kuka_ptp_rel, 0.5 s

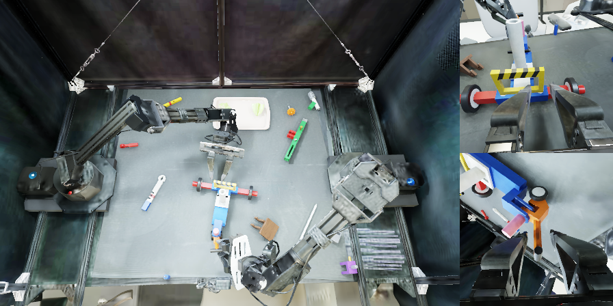R joints 41 34 -7 -49 68 -128, -219 8 82, 49 50 -71, -81 -5 -59, 28. L joints 24 57 -25 -58 109 131, 5 18 60, -95 20 -25, 21 98 0, 26. Camera -319 -5 974, 41 -2 -91, -2 -100 2

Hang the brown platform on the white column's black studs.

R: PTP_REL {A1 2.20, A2 -2.04, A3 -0.46, A4 1.16, A5 3.15, A6 -0.18}
R: GRIP(29.1)
L: PTP_REL {A1 1.14, A2 -1.29, A3 0.27, A4 0.55, A5 1.32, A6 -0.61}
L: GRIP(26.0)
